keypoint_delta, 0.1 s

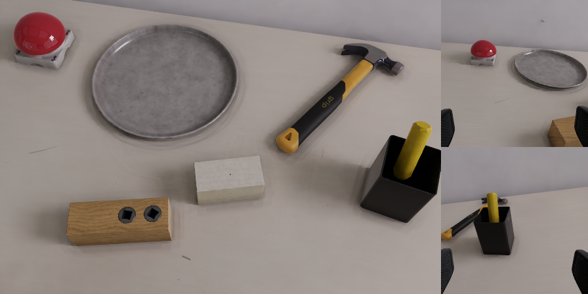R 269 440 38, 18 22 96, 97 14 -22, 99. L -324 445 151, 22 25 94, 98 -10 -20, 99. Camera 632, 0 86 51, 100 0 0

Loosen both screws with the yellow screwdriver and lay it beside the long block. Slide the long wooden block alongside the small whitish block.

R501485508504513497494511497 L498492508493507503492493499
